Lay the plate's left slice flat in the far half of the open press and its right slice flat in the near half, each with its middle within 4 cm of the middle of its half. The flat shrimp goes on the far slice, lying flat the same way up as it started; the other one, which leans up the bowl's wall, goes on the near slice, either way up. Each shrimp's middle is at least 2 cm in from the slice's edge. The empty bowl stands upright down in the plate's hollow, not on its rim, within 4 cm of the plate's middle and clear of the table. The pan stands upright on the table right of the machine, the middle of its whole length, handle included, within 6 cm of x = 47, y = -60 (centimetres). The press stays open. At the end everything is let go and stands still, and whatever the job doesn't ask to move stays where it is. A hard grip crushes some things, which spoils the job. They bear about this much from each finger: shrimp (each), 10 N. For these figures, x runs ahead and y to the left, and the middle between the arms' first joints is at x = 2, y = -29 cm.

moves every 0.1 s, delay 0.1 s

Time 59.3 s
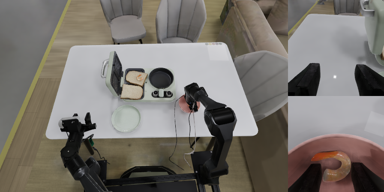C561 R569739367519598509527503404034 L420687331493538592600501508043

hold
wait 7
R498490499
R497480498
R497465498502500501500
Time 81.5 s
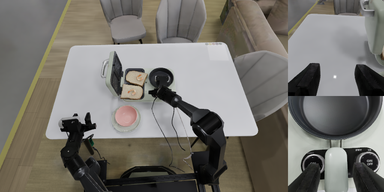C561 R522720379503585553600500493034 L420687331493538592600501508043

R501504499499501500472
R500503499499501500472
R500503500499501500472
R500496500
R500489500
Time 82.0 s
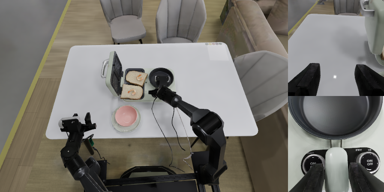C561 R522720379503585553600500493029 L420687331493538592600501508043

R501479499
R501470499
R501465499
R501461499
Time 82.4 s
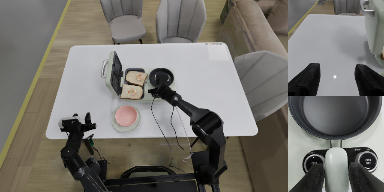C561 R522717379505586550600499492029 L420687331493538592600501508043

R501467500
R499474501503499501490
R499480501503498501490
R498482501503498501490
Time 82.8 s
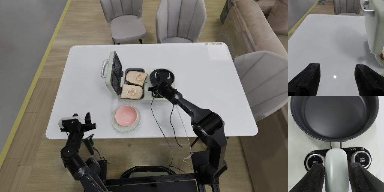C561 R522713379506587549600498491029 L420687331493538592600501508043

R498482501503499502490
R498482501503499502490
R498484501503499502490
R498489501
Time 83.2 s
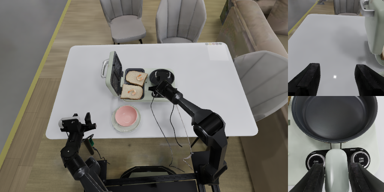C561 R522710379505586550600499491029 L420687331493538592600501508043

R499495501
hold
hold
hold
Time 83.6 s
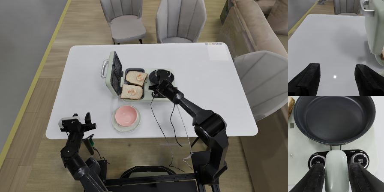C561 R522708379504586551600500492029 L420687331493538592600501508043

R499511500
R499522500
R499531500
R501537499
R502536498498501498490
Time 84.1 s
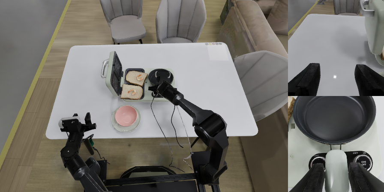C561 R521711380502584554600502493028 L420687331493538592600501508043

R502534498497501498490
R502528497496501498519
R502522497496500498519
R502518497497500498515
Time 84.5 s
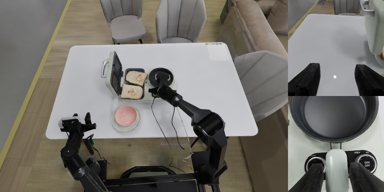C561 R522716380503584554600501492038 L420687331493538592600501508043

R502517496497500498500
R502517496497501498500
R503517496497501498500
R503514497497501498500
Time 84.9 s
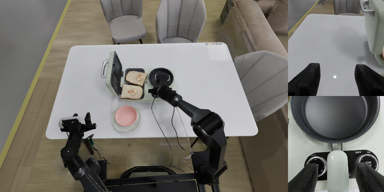C561 R522718380503585553600501492046 L420687331493538592600501508043

R502496493498500499500
R502479489500499500500
R514474492504493507500
R527473498507488514500
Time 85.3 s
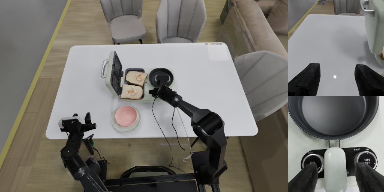C561 R523717378503585553600501493046 L420687331493538592600501508043

R529480504516485519500
R526485508525484522500
R509490508531488519500
R504489510528496511500
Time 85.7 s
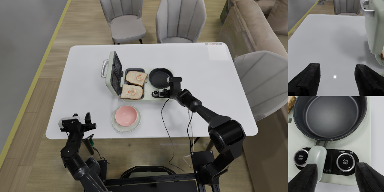C561 R532714377479575562598518511046 L420687331493538592600501508043

R502488513532504507500
R498490514534512499500
R494493514536520493500
R489497509528523489500
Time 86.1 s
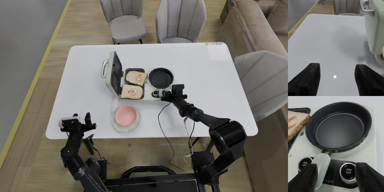C561 R530714378474551582596519519046 L420687331493538592600501508043

R488499502521525487500
R486497497514521490500
R485496494510518492500
R493495496506513495500
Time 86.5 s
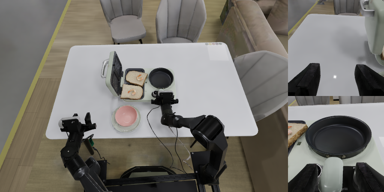C561 R522717378497536593600504502046 L420687331493538592600501508043

R501494500505509497500
R506492503504505498500
R505492503504504499500
R504492503504503499500
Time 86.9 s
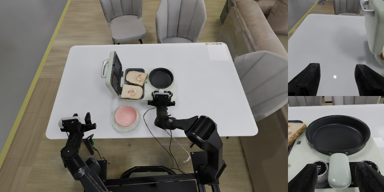C561 R521717377504534594600501496046 L420687331493538592600501508043

R504492503504503499500
R503494503504502499500
R502496502
hold
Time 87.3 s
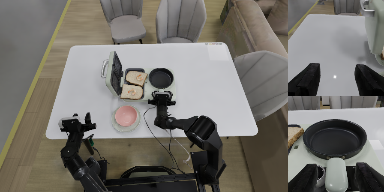C561 R522715377506531595600501493046 L420687331493538592600501508043

hold
hold
hold
R499506508
R500513517502499500500
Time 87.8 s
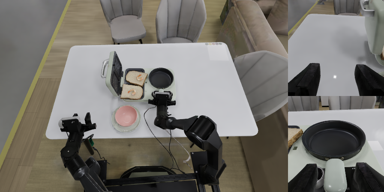C561 R522715378507531595600500493046 L420687331493538592600501508043

R501514520
R502511520
R502504513
R501501506
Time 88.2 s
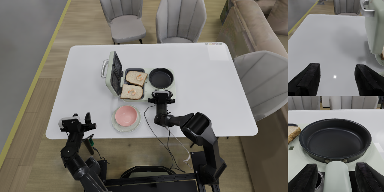C561 R522720383506529595600499494046 L420687331493538592600501508043

R501500502500500501460
R501500501500500501460
R501500501500500501470
R501500501500500501471
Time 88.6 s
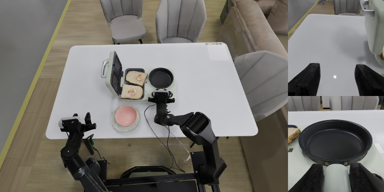C561 R522720384506529596600500494031 L420687331493538592600501508043

R501500500500501501471
R501500500
R501493500
R501486500
R500477500
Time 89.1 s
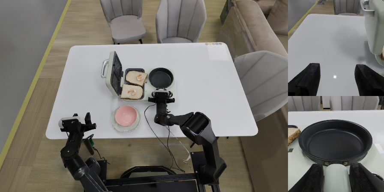C561 R522720384506529596600500494031 L420687331493538592600501508043

R500469500
R500464501501500501490
R500460501
R499467501503499500490
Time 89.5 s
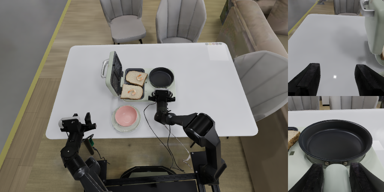C561 R522715384506532595600500494031 L420687331493538592600501508043

R500476502503500500490
R499483502
R499485502
R499485502503499501490
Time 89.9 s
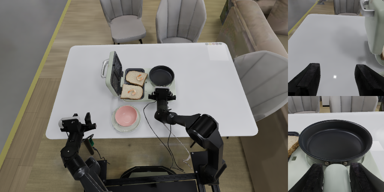C561 R522712384506532595600500494031 L420687331493538592600501508043

R498485502503499501490
R499487502
R498490501
R499495500
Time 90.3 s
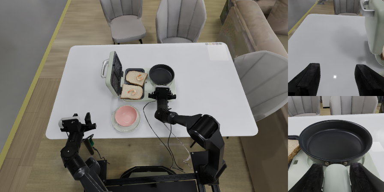C561 R522709384506531595600501494031 L420687331493538592600501508043

R499498500
hold
hold
R514504500500504500490
